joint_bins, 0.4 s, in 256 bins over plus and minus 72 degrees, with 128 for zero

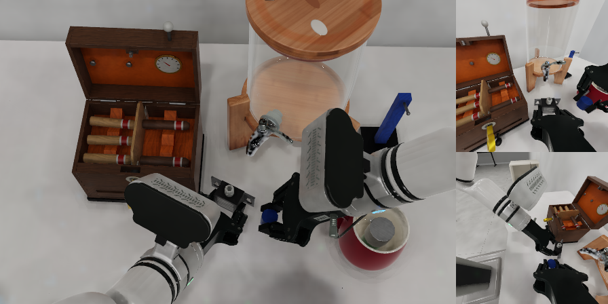R joints 31 92 -112 -89 77 70 -46, 326 -58 127, 8 56 -83, 98 -17 -2, 20. L joints -31 -107 158 98 15 -52 -73, 365 0 79, 65 -39 -65, -51 -86 1, 36. Camera 111 6 768, 44 -2 -90, -4 -100 0

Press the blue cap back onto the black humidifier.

146 132 130 145 131 133 124 19 128 128 128 128 128 128 129 64
